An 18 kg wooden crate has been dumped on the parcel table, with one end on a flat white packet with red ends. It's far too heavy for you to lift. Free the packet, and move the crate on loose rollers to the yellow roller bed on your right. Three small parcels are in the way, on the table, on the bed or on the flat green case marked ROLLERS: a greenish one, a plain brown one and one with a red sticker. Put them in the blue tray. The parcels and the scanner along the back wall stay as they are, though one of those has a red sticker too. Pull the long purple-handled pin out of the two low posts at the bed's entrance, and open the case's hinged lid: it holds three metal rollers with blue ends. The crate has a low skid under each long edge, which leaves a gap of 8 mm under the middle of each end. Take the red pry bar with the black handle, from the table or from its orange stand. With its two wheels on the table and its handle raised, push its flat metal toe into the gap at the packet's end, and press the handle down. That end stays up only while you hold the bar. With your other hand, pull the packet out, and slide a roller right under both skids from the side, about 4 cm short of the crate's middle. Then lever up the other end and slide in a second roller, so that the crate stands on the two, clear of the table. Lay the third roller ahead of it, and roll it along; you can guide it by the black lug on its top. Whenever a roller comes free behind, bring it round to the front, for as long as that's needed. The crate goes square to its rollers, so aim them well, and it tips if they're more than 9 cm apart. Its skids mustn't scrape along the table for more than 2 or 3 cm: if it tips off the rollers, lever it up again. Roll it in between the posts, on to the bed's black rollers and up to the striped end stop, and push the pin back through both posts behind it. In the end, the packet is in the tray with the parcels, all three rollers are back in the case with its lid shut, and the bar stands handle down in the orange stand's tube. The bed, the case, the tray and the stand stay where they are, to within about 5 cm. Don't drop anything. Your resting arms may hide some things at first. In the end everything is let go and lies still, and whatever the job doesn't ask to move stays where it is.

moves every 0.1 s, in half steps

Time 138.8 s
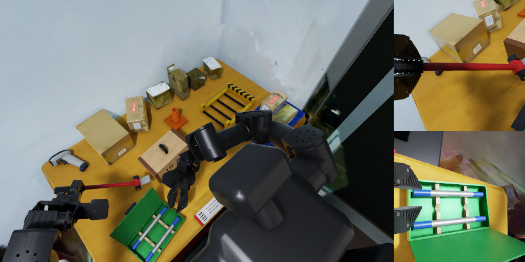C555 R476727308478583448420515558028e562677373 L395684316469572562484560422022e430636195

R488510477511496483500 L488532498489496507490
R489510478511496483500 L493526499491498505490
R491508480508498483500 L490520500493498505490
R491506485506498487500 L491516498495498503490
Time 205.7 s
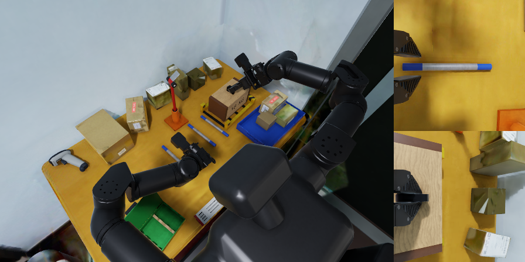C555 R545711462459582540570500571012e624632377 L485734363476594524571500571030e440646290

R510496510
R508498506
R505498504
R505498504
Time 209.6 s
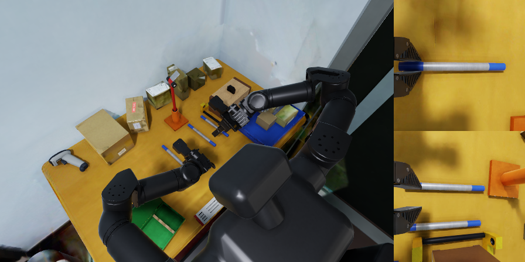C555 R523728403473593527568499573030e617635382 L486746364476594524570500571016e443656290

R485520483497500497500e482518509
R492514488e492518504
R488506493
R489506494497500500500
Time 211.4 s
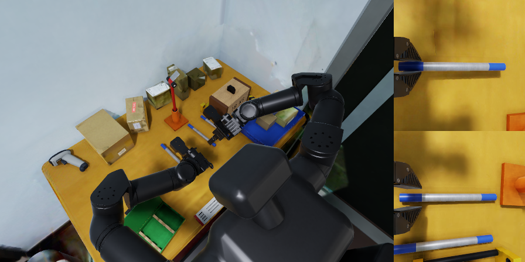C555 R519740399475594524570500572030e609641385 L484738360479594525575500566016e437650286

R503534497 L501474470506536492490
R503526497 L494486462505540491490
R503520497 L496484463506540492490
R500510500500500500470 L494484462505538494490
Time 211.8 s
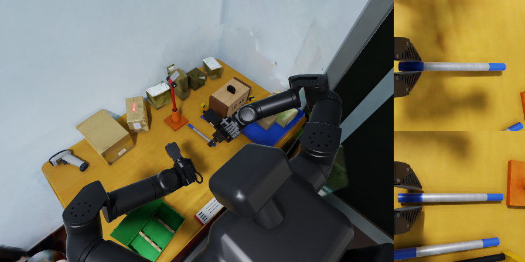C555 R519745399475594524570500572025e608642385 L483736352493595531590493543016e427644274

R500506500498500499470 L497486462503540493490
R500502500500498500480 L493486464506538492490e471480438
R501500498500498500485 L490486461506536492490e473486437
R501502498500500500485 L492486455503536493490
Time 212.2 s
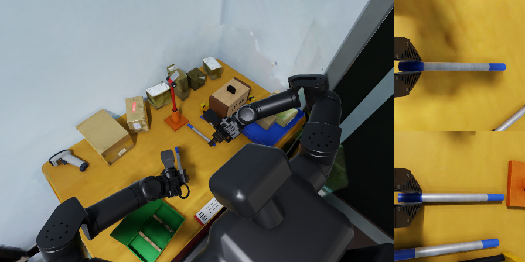C555 R518745399475594524569500572016e608643386 L481735342508594533598486516016e421639261

R501502498498500499485 L491486454504534495490
L486486450504532495490
L484488443503532497490
L481490441501528498490
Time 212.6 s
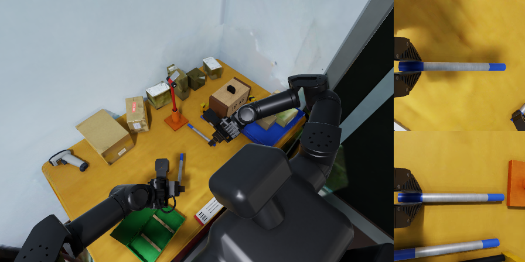C555 R518745399475594524569500572016e608642386 L478734330518593531598483493016e418635249

L482490439503528497490e491496434
L482490437503528497490e494500431
L483488438503528497490
L485488439501528498490
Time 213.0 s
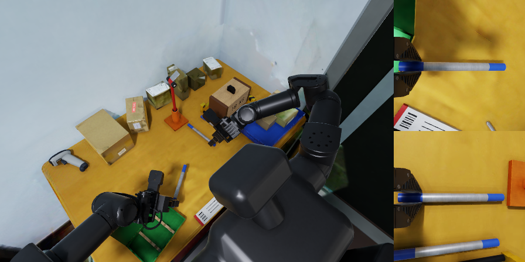C555 R518745399475594524569500572016e608642386 L473733316526593527595482473016e418634235

L482490439501526498490
L481490438503526497490
L479492437500524497490
L478492438500520497490
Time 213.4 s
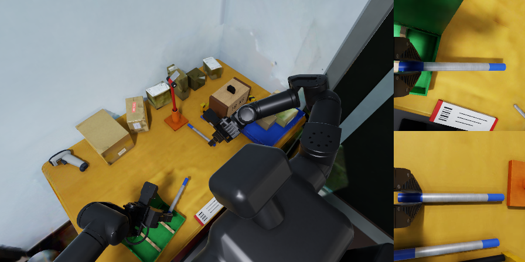C555 R518745399475594524569500572016e608642386 L468733302532592522588480457016e419634222

L478494441500518497490e520518424
L475496442500514497490e524522422
L477496443501512496490
L474498440501510496490
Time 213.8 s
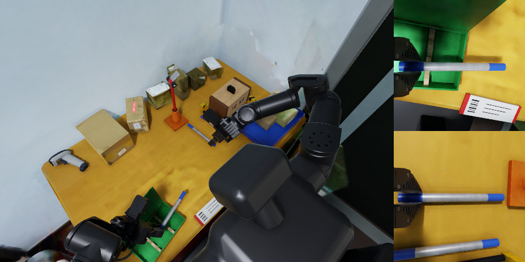C555 R518745399475594524569500572016e608642386 L461733289535592518583478449016e425638206

L474498443500508497490
L473498445498508496490
L473496445501508496490
L472500449500506497490
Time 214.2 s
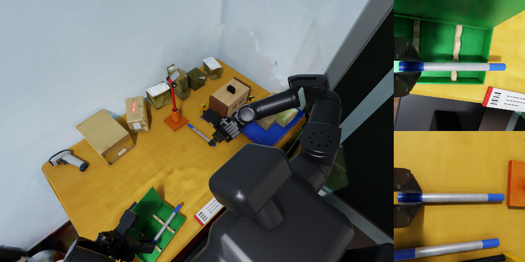C555 R518745399475594524569500572016e608642386 L454734276538591515580476445016e433641192

L477500456500506497490
L484500469
L491510480500504500490
L497516487
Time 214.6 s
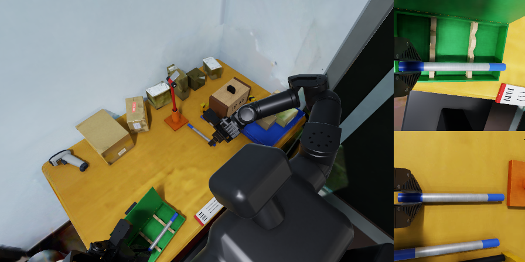C555 R518745399475594524569500572016e608642386 L451736270539591513578475443016e438643187

L502512491
L504512495
L503514500
L503512500
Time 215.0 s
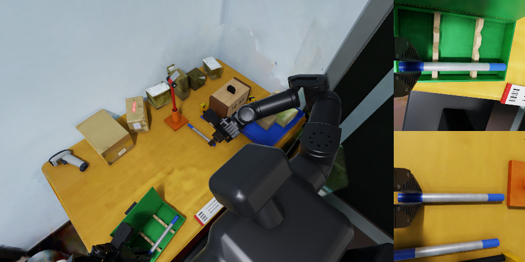C555 R518745399475594524569500572016e608642386 L451739268539591513578475443016e438643187

L504510501
L503506503
L504504501
L503506503
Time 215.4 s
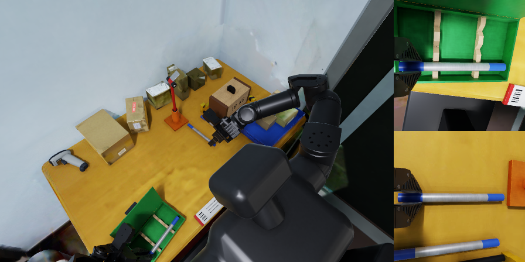C555 R518745399475594524569500572016e608642386 L452741268539591513578475443016e438643187

L504510501
L503506503
hold
L502496504
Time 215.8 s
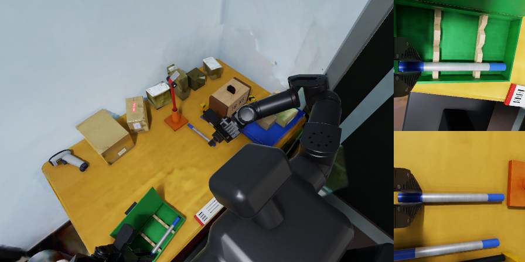C555 R518745399475594524569500572016e608642386 L452742268539591513578474443016e437643187

L500496503
L500496503
L500496503e493492505
L502496504e493492505
L502498504
L502498504
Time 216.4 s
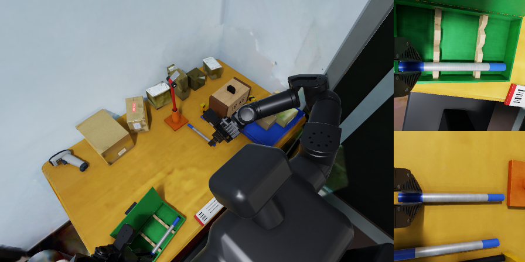C555 R518745399475594524569500572016e608642386 L452742268539591513578475443016e437642188

L501496506
L502496504
L502498504
L502498504
L500496503
L500496503
L502496504
L502496504
L500496503
L500496503
L502496504
L502496504
L500498503
L500496503
L500496503
L502496504
L502496504
R503486497 L500496503501502498514
R503470497 L500496503501502498512
R496450489502496501490 L500498503500502500510
R487434484506492502490 L502498504
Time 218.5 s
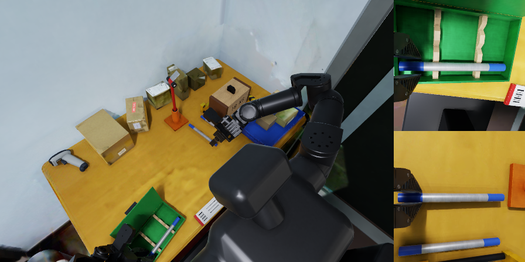C555 R520740396477595523568498573016e609641385 L452742268540591513578474442026e437642188

R481450459507484501490 L498482506
R480470442508478499490 L497466507
R483482432507476498490 L489444514502504501500
R486486435505476497490 L483430517503508503500
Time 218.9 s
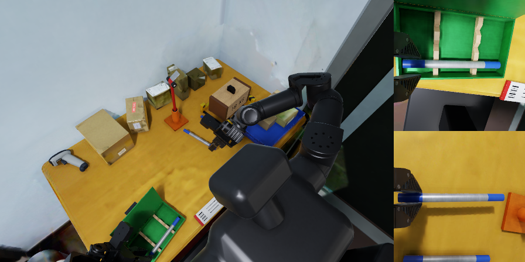C555 R517734385475594525557493582016e608640386 L451735268541591511577473442027e437642187

R491494454504484498490 L483448517505506504500
R490492451505484497490 L482460513504520508500
R490492438507478495490 L477460510503534513500
R486490422507474495490 L473454514504540514500
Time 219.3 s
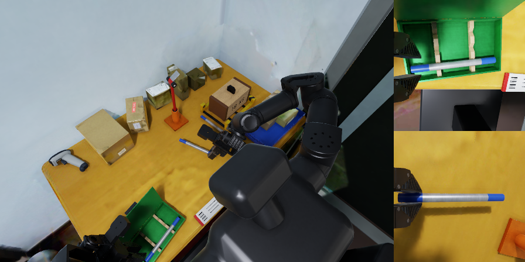C555 R515733374475593526545487589016e603642387 L447726270537593506567478429027e437641188

R488490426507476495490e464526507 L474454510504538514500
R488492426505474497490e462526506 L471456510504538514500
R484488431507474498490 L473456511504538514500
R483488438507470498490 L470456512504538514500
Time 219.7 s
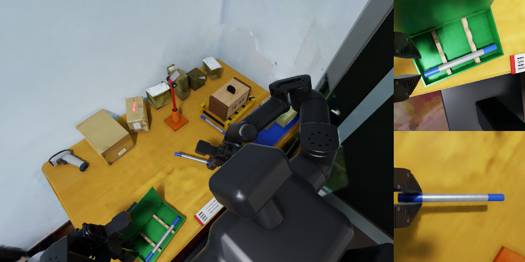C555 R513731360473593526527481594016e595646389 L441718271529596499547485413027e434640190

R486492440504468498490 L468456511504538514500
R485490455504466501490 L468458511506538512500
R483490461504464501490 L467460512504538511500
R484492469505462504490 L464462512504538511500
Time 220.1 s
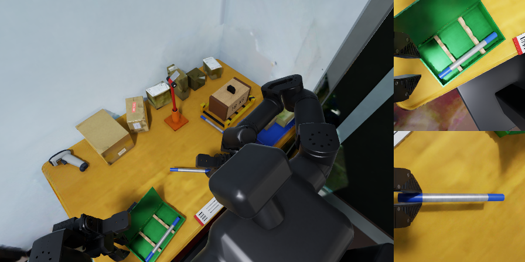C555 R511730351467592521502478598016e588646390 L436711272521598495522490403027e432638193

R483492471505460504490 L465464515505540509500
R487492474503462503490 L463468514507540508500
R483490473503462503490 L460470514508538506500
R483490476505462504490 L459472516506538505500
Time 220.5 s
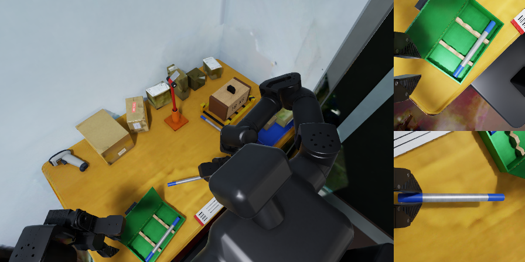C555 R508730345462591513475476594016e586645390 L429705274516599494493495400027e429637198

R480488474503460505490e492502501 L461472517506538505500
R482488475505462504490e493502499 L462470516505538507500
R480486474503462505490 L460470514505538507500
R478488470503462505490 L461470517506540505500
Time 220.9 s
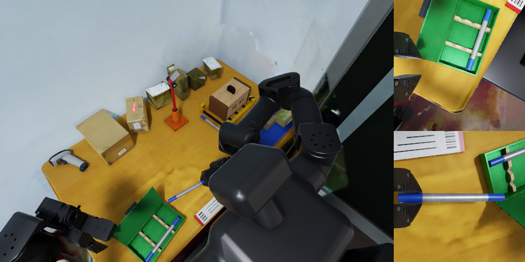C555 R506729338458591503449474582016e584645391 L422700277511599494465498406027e425635204

R474488474506466505490 L459472516506538505500e483502537
R467490471505470504490 L466476514505532504500e486504533
R464494468502474504490 L477482512503524503500
R457498468500480503490 L487488507502514504500
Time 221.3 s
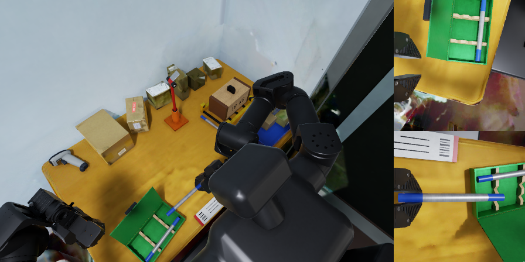C555 R499728332456590495434471570016e576644391 L416696279509600495447500415027e423635210

R454504468501486498490 L493494505
R442506466501490498490 L496496502
R435504463500492500490e425526481 L497496503
R432502463499494502490e431528478 L497496503
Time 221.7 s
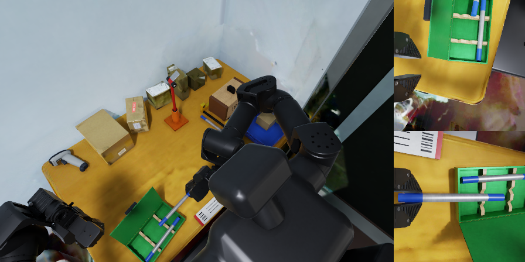C555 R489730325458591493429472564016e561647388 L416696279508600495446500416027e422634210

R434504457497494500490 L497496503
R433504462499494502490 L497496503
R433504462499494502490 L497496503e499484502
R435504460500494500490 L497496503e499484502
